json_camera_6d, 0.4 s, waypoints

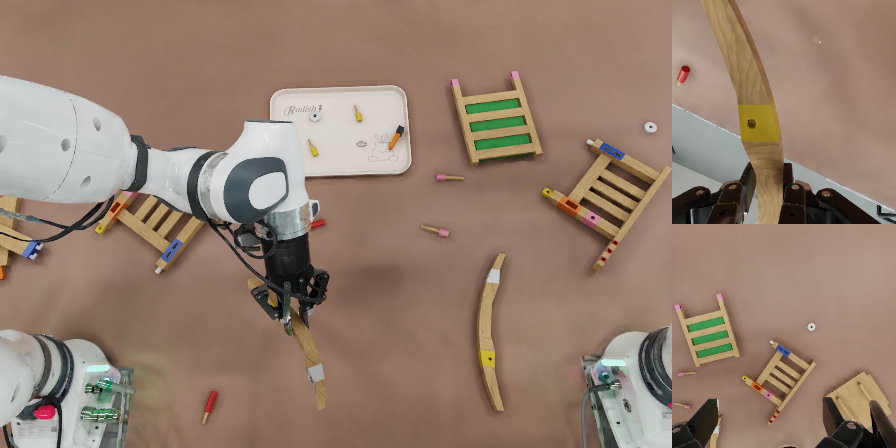R 568 -380 720, 4 41 91, 100 5 -7, 85. L -65 171 900, 9 92 38, 89 -25 39, 22. Camera 1034, -2 -35 -94
{"right": {"position": [0.568, -0.380, 0.720], "rotation": [0.077, -0.909, 0.409, 0.996, 0.053, -0.068], "gripper": 0.085}, "left": {"position": [-0.065, 0.171, 0.900], "rotation": [-0.456, -0.306, 0.836, 0.886, -0.248, 0.393], "gripper": 0.022}}

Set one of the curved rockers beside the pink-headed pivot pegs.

{"right": {"position": [0.491, -0.320, 0.738], "rotation": [-0.275, -0.883, 0.380, 0.957, -0.291, 0.016], "gripper": 0.085}, "left": {"position": [-0.030, 0.148, 0.907], "rotation": [-0.684, 0.004, 0.730, 0.693, -0.312, 0.650], "gripper": 0.000}}
